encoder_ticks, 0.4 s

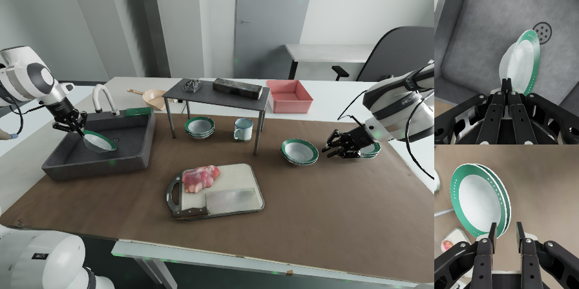R joints -2 0 -5 -135 50 135 -19, 535 -368 93, 22 52 -82, -33 -75 -57, 30. L joints 2 0 23 -121 -7 124 -12, 493 674 151, 7 -6 -100, 70 -71 9, 3. Camera -73 3 623, 75 11 -65, 12 -99 -2
2023,2052,1996,509,2620,3585,1828,30,2072,2047,2315,677,1970,3457,1910,3

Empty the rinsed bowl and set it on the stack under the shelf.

2023,2052,1996,509,2620,3585,1828,30,2043,2063,2284,755,2165,3334,1807,0
